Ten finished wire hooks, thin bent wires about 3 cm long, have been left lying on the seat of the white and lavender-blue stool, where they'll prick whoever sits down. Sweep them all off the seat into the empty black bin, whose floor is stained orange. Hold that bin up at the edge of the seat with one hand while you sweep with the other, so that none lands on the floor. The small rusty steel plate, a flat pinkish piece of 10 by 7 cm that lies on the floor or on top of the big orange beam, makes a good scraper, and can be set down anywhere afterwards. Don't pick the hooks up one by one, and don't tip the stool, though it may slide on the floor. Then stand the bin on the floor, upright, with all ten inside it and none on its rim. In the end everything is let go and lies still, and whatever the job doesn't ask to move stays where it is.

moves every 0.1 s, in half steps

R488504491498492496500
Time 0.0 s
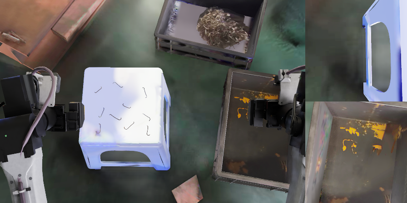C570 R571703318500588547600500500094 L436703318503589546600498499094

R473510481498484494500
R452518464495472488500
R438518451497462482500
R452510458499468484500
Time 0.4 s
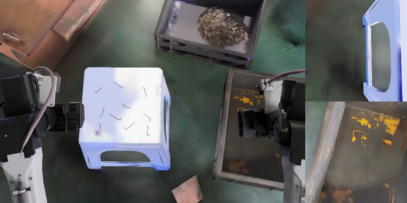C570 R563707313497589545599496514094 L436703318503589546600498499094

R454512460497466484500
R450520458495462482500
R460518466495470486500
R460518466497468486500
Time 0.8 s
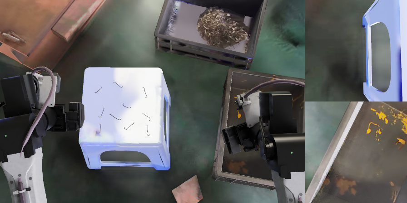C570 R555710307495591541594491532094 L436703318503589546600498499094

R454522462497462484500
R442528453495452482500
R442528453495452482500
R446526454495452482500
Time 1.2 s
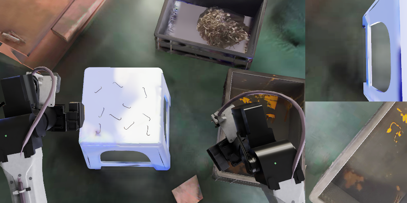C570 R545715300492593536582486555094 L436703318503589546600498499094

R448528454495452484500
R452528454495452484500
R452528454495452484500
R454528456497452484500
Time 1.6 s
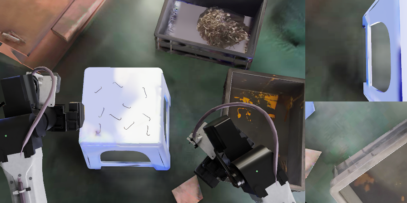C570 R535720292490595529563484576094 L436703318503589546600498499094

R456528456497452482500
R458528456497452482500
R460530458495452482500
R462534458495452480500
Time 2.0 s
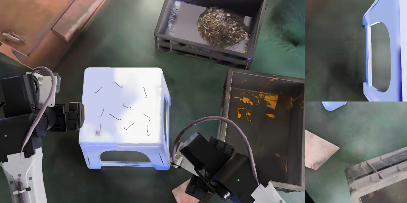C570 R527725284490597523539482590094 L436703318503589546600498499094

R464536458495452480500
R466534458495452480500
R466534460495452478500
R468536463497450478500
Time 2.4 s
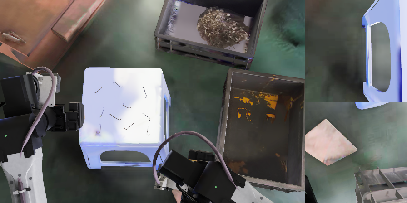C570 R521730277495598517512484598094 L436703318503589546600498499094

R470538463497450478500
R474538467497450478500
R475538469497450478500
R481542473497450476500
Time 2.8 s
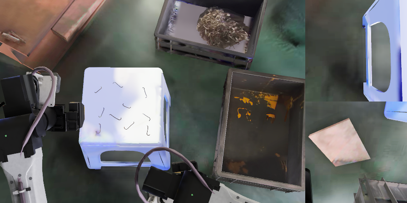C570 R517737271503599513485487598094 L436703318503589546600498499094

R483542475497450476500
R489530486499464482500
R494528490499468484500
R496528494499468484500
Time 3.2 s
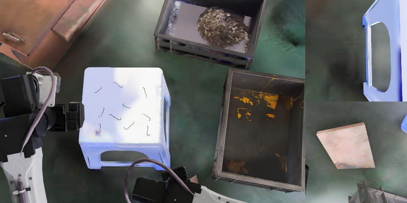C570 R515742268511599513466492594094 L436703318503589546600498499094

R496530492497466482500
R496522494499474488500
R498518496500478490500
R498516498500480490500
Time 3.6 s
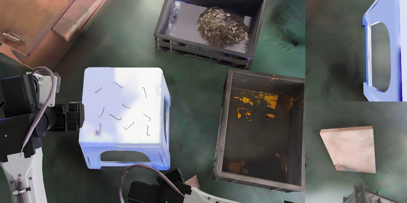C570 R515745268516598513456496590094 L436703318503589546600498499094

R498520498499480488500
R498522498497478488500
R500520498498478490500
R500518498498480490500
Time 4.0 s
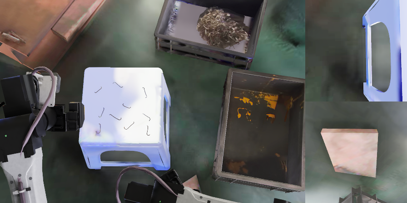C570 R515748267520597512449500586094 L436703318503589546600498499094

R500512498500484492500
R500508498500488496500
R498506500502492498500
R498504500502494498500
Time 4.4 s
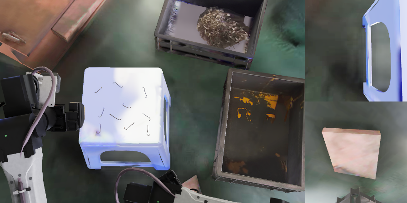C570 R515749267522597512446501584094 L436703318503589546600498499094

R498502500502494498500
R498502498502494498500
R498502498500494498500
R498502498500494498500
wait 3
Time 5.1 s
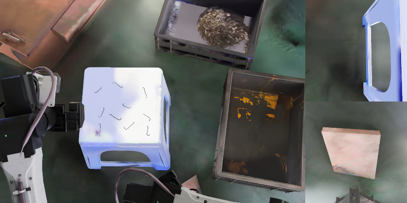C570 R515749267522597513445501584094 L436703318503589546600498499094

hold
hold
hold
hold
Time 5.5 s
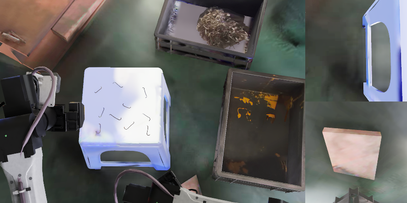C570 R515750267522597513444502583094 L436703318503589546600498499094

hold
R506530506
R512558509500502502500
R520556509
R525554511500504496500
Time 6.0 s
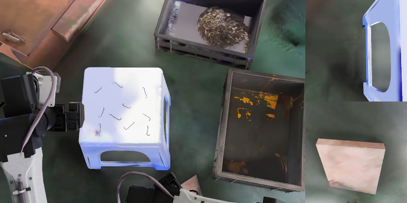C570 R515758268520597514442500582094 L436703318503589546600498499094

R521552513500506498500
R523550513500506496500
R523542511500504494500
R519536511
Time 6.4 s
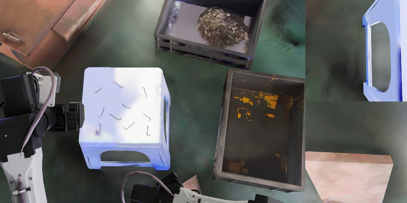C570 R517766269521597514443500582094 L436703318503589546600498499094

R516532509
R516526509
R514518507
R514516507
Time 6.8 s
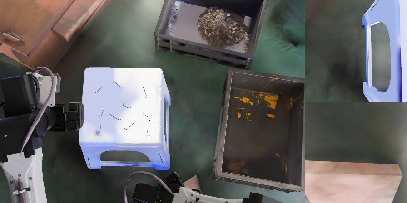C570 R518769270521597514443501582094 L436703318503589546600498499094

R512518507
R512520507
R512520507
R512514505
